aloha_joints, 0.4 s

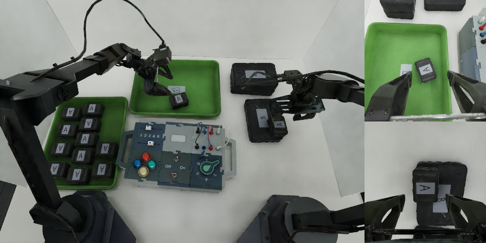R joints -6 5 35 -3 47 -5, 319 -328 114, 2 -1 -100, -4 100 -1, 66. L joints -12 30 2 -49 58 105, 446 66 134, -1 -66 -75, -100 0 1, 66. Camera -3 0 746, 44 3 -90, 1 -100 -2
[-0.206, 0.522, 0.039, -0.854, 1.021, 1.828, 0.99, -0.098, 0.093, 0.618, -0.049, 0.819, -0.095, 0.99]

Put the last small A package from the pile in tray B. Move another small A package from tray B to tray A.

[-0.210, 0.515, 0.037, -0.859, 1.020, 1.833, 1.00, -0.099, 0.122, 0.613, -0.049, 0.823, -0.095, 1.00]
